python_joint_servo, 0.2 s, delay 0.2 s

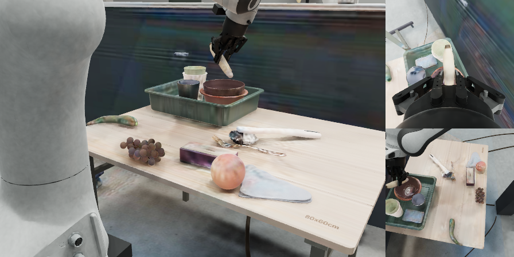R joints -18 53 33 -71 2 134 -109, 809 126 179, 23 44 -87, 89 -46 0, 28. Camera -266 -377 363, 81 47 -35, 50 -87 0
arm.servo_j([-0.317, 0.918, 0.567, -1.244, 0.031, 2.334, -1.903])
arm.gripper.move(0.028)

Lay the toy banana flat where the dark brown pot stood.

arm.servo_j([-0.304, 0.638, 0.422, -1.633, 0.025, 2.539, -1.512])
arm.gripper.move(0.000)
